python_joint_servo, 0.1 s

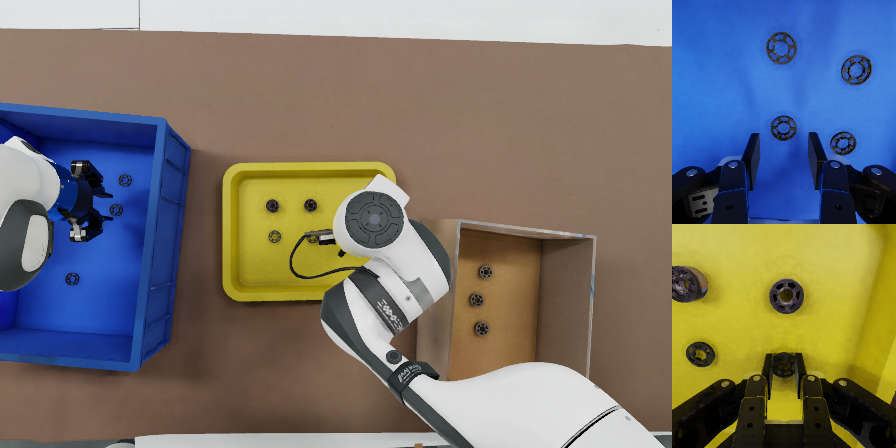R joints 28 21 6 -112 -3 133 31, 500 -63 18, 0 0 -100, 12 -99 0, 23. L joints -5 8 -4 -124 1 133 -95, 553 399 47, -1 0 -100, 100 2 -1, 40. Camera 457 2 862, 8 -4 -100, 0 -100 4
right.servo_j([0.490, 0.361, 0.110, -1.951, -0.058, 2.326, 0.540])
right.gripper.move(0.023)
left.servo_j([-0.083, 0.139, -0.073, -2.169, 0.016, 2.320, -1.654])
left.gripper.move(0.040)

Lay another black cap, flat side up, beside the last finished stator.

right.servo_j([0.493, 0.365, 0.109, -1.940, -0.067, 2.315, 0.548])
right.gripper.move(0.043)
